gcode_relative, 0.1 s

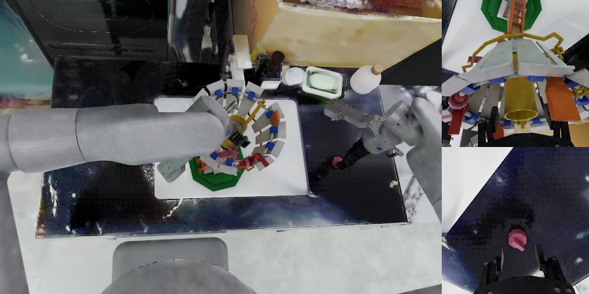R 371 -473 55, 1 0 -100, 71 -71 1, 46. L 403 -129 198, 33 -38 -86, 77 63 1, 67. Camera 138 10 881, 30 -15 -94, -5 -99 15

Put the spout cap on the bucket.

T1 G91 G1 X-0.4 Y0.1 Z-4.0 A0.0 B0.0 C0.0 S44.9
T2 G91 G1 X1.1 Y-1.4 Z-3.5 A0.0 B0.1 C0.0 S68.2
